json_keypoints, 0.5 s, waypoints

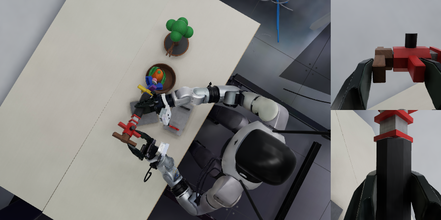R 392 88 170, 65 75 -6, 48 -35 80, 32. L 343 184 218, 85 -15 50, 14 -86 -49, 49. Camera 293 65 1083, 2 -3 -100, -83 -56 0
{"right": {"points": [313.4, -2.8, 177.4, 379.6, 96.6, 149.1, 404.5, 78.5, 190.5]}, "left": {"points": [240.8, 201.1, 157.4, 347.9, 153.9, 200.9, 338.2, 213.3, 234.5]}}

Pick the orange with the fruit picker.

{"right": {"points": [312.4, -4.0, 174.3, 381.3, 93.2, 149.4, 401.1, 78.9, 181.4]}, "left": {"points": [239.6, 200.6, 155.9, 346.2, 157.8, 201.3, 338.1, 208.3, 230.0]}}
